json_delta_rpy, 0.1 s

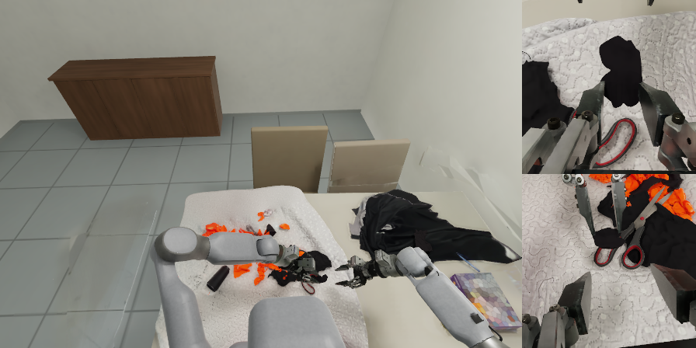R 357 -255 154, 14 69 -71, 98 -19 1, 55. L 364 -181 122, -13 -73 -67, -99 17 0, 29. Camera -57 47 1202, 69 0 -72, -3 -100 -2

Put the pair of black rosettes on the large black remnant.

{"right": {"position": {"x": 0.0, "y": -0.5, "z": 0.3}, "grip": 0.64}, "left": {"grip": 0.00}}
